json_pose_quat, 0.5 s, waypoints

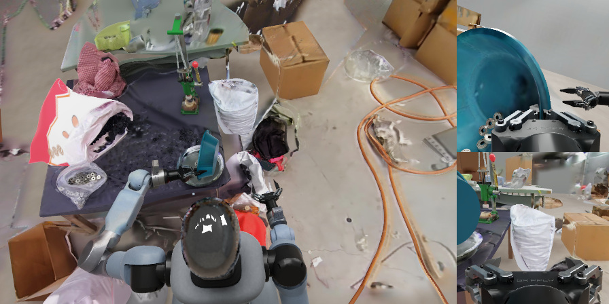R 428 -215 136, 96 14 -24, 15 -99 3, 103. L 471 62 197, 19 -97 -17, -94 -23 25, 7. Camera -143 -44 1360, 52 -1 -85, -5 -100 -2
{"right": {"position": [0.428, -0.215, 0.136], "rotation": [0.036, -0.783, -0.070, -0.617], "gripper": 0.103}, "left": {"position": [0.471, 0.062, 0.197], "rotation": [0.469, 0.651, -0.404, 0.440], "gripper": 0.007}}

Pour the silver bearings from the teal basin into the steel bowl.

{"left": {"position": [0.485, 0.090, 0.211], "rotation": [0.530, 0.641, -0.297, 0.470], "gripper": 0.000}}
